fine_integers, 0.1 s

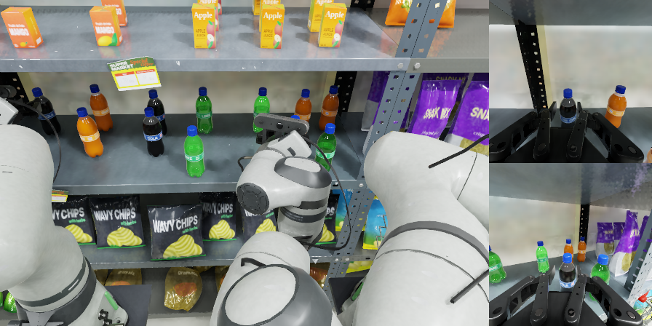R 440 -158 156, 91 -37 -18, -38 -93 0, 50. L 612 607 152, 98 -5 -18, -5 -100 0, 49. Camera -328 13 690, 76 -5 -64, -5 -100 2
44043,-15785,15565,21946,-4294,18342,4986,61165,60720,15174,23934,-546,19883,4913

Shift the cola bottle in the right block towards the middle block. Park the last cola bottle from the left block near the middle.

45807,-16501,15570,21938,-4310,18332,4983,63152,60629,15239,23942,-518,19904,4955
